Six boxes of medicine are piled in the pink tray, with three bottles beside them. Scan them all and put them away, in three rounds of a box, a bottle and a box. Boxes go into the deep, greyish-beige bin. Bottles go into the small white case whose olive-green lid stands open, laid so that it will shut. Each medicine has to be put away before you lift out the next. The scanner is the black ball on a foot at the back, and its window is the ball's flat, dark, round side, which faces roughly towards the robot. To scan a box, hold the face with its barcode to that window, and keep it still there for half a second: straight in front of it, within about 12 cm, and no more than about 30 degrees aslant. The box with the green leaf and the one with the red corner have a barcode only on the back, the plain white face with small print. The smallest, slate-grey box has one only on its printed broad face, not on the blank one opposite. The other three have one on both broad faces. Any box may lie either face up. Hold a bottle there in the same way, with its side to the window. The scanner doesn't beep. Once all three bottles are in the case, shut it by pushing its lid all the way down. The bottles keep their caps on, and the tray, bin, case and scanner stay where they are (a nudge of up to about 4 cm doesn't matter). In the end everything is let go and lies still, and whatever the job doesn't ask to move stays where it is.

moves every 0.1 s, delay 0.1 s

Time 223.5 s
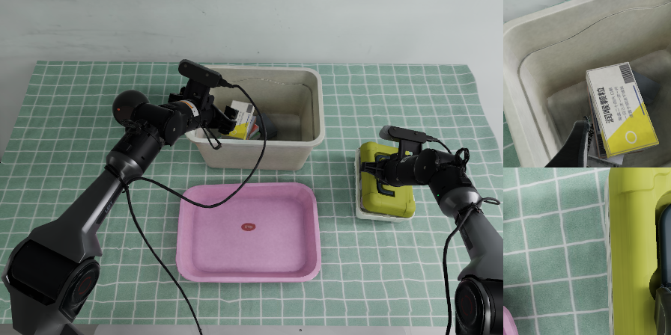C563 R574690347488591539598516491000 L484657372535568565587501451074

R496511503
R498510503
R499508503
R500508503
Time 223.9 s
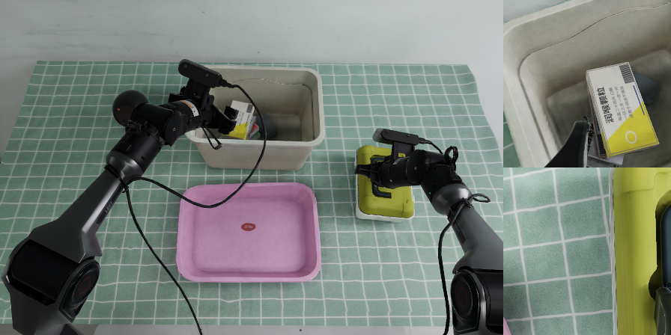C563 R573694347489592537599515491000 L484657372535568565587501451074

R499508503
R499510502
R499510501
R499509501
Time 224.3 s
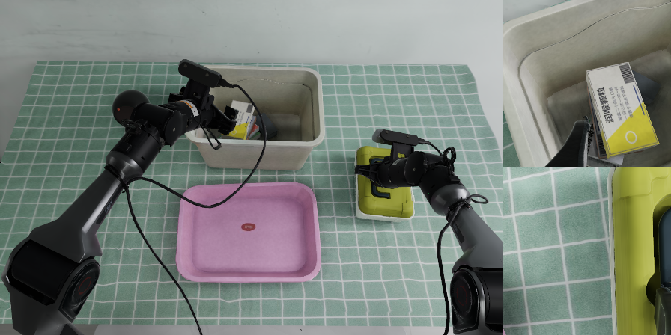C563 R574695348490592538599515491000 L484657372535568565587501451074

R499509500
R499509499
R499509499
R499509499
R499509499
R499509499
R499509499
R499509499
R499509499
R499502496499500499540
R499495492499500499540
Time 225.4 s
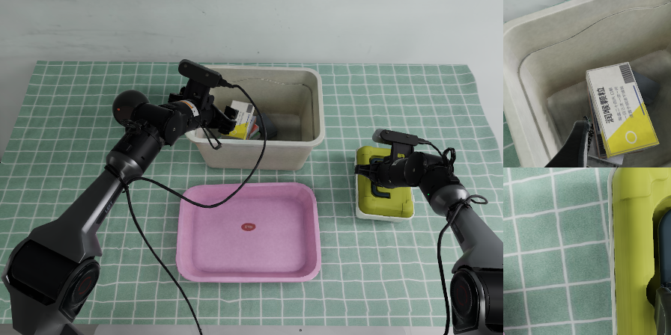C563 R573694348490592539599515492006 L484657372535568565587501451074

R501487487499500499540
R504478483498500499538
R504470481499500499525
R503465483500500499509
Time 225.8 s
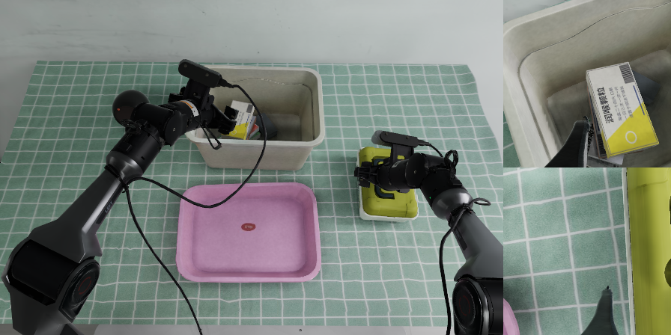C563 R572691344489592537599515492065 L484657372535568565587501451074

R503463486
R503463488
R503473493
R503483497
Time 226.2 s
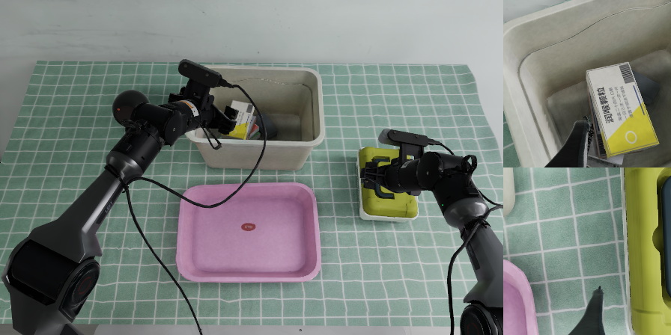C563 R572682339488593536599515493069 L484657372535568565587501451074

R503489501
R503491502503501498500
R503491502503501498500
R503491502503501499500
